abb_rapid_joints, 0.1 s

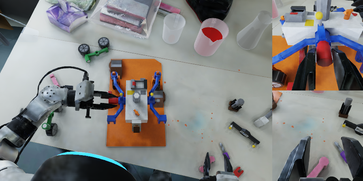R joints 52 -29 -11 -25 27 -17 13, 160 -268 66, 96 -1 -27, 2 -99 12, 41. L joints -26 55 -29 0 -44 0 -56, 270 55 101, 16 -95 -25, -99 -16 -2, 19. Camera 83 -44 682, 37 6 -93, 16 -99 0
T_ROB_R: MoveAbsJ [52.3,-28.5,-10.6,-25.1,27.2,-16.5,12.5], vmax, fine, tool0;
T_ROB_R: g_MoveTo 40.8;
T_ROB_L: MoveAbsJ [-26.0,54.7,-29.4,-0.3,-44.4,-0.3,-56.3], vmax, fine, tool0;
T_ROB_L: g_MoveTo 18.8;

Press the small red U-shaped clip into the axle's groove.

T_ROB_R: MoveAbsJ [59.3,-18.8,-8.0,-36.4,34.0,-4.0,-5.7], vmax, fine, tool0;
T_ROB_R: g_MoveTo 42.0;
T_ROB_L: g_MoveTo 4.9;
